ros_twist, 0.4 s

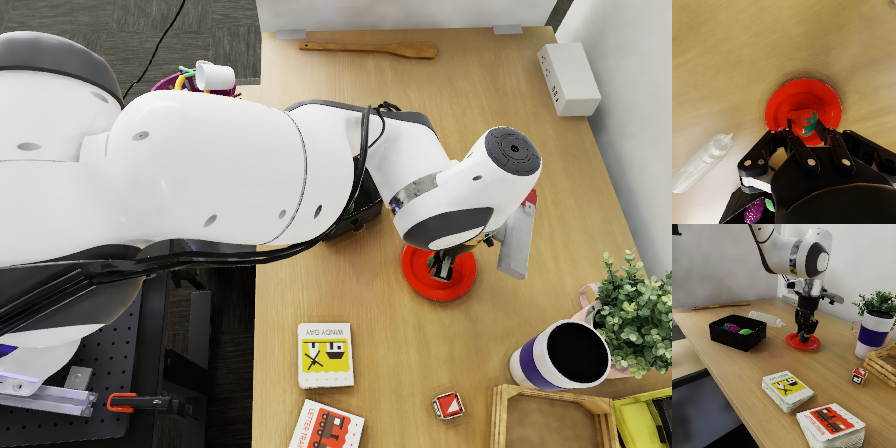R 696 79 30, -2 1 -100, -39 -92 -1, 45. Camera 474 -201 777, 5 44 -90, 100 -8 2

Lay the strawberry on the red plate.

twist: {linear: {x: -0.001, y: 0.000, z: 0.002}, angular: {x: 0.00, y: 0.01, z: 0.00}}
gripper: {position: 0.066}
